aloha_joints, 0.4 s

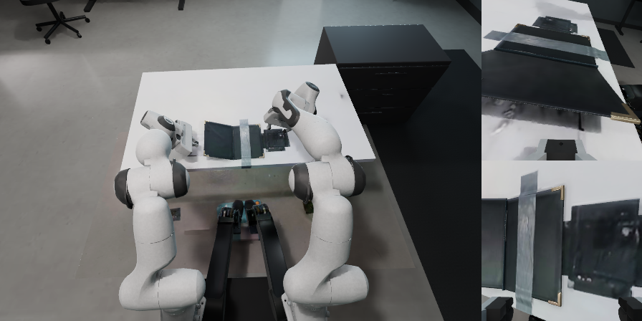R joints 0 36 -1 -81 28 112 28, 710 -187 121, -3 42 -91, 6 -90 -43, 78. L joints 2 41 7 -87 -53 107 160, 686 218 54, -2 -72 -70, -99 -10 13, 0. Camera -129 11 1101, 56 -1 -83, -3 -100 -1
[0.040, 0.710, 0.130, -1.515, -0.925, 1.865, 2.796, 0.00, 0.002, 0.627, -0.024, -1.420, 0.488, 1.956, 0.497, 1.00]

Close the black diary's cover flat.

[0.008, 0.706, 0.060, -1.543, -0.924, 1.982, 2.821, 0.00, 0.002, 0.627, -0.024, -1.420, 0.488, 1.956, 0.497, 1.00]
